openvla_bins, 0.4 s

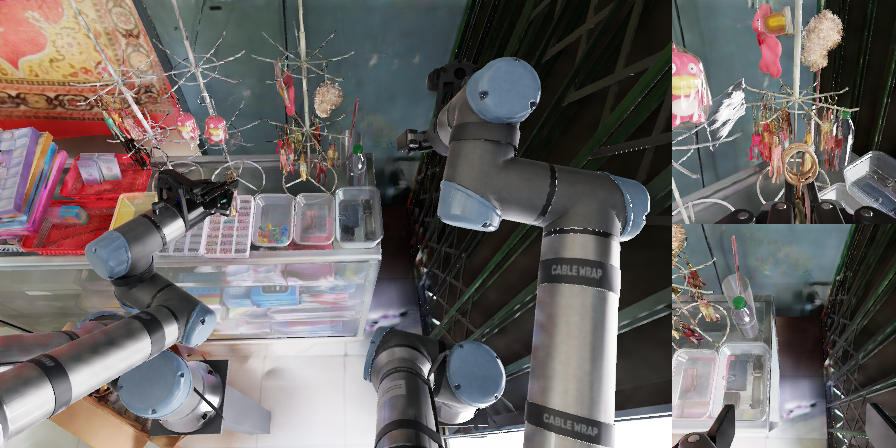R 185 -145 735, -2 2 100, 100 -2 2, 88. L -239 -92 866, 50 -49 71, 84 47 -27, 10. Camera 985, 0 -51 -86

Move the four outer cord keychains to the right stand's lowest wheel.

128 128 128 128 128 128 255 140 115 140 130 123 121 0
